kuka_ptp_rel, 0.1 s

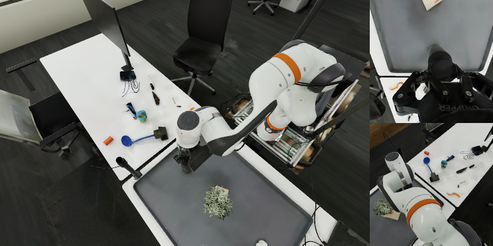R joints -28 11 11 -107 -2 120 74, 584 -191 237, 0 0 -100, 100 -2 0, 60. Camera 771 -6 1002, -35 -38 -86, -74 67 0

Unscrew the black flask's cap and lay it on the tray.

PTP_REL {A1 0.04, A2 0.30, A3 -0.03, A4 -0.46, A5 -0.09, A6 0.58, A7 0.05}
GRIP(19.9)
